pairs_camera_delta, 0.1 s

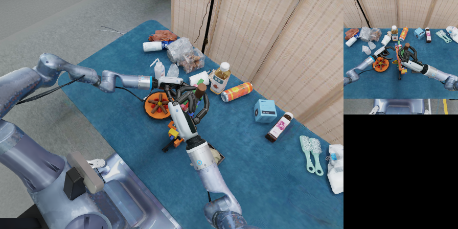R 78 -65 550, 57 -74 36, -82 -56 14, 23, tips -7 96 115, -21 119 142, -24 79 88, -41 80 80, -57 82 66. L 50 -53 804, 52 78 -35, 85 -46 24, 66, tips 3 88 133, 19 142 151, 19 78 80, 37 82 73, 54 83 64. Camera 850, 0 -46 -89

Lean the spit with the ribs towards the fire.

R: position x=-2 y=+4 z=-2 rotation rx=-0.3 ry=+2.6 rz=+6.0 grip=-23 index index_x=+0 index_y=+0 index_z=+0 ring ring_x=+0 ring_y=+0 ring_z=+0 | L: grip=+7 thumb thumb_x=+0 thumb_y=+0 thumb_z=-1 index index_x=+0 index_y=-1 index_z=+0
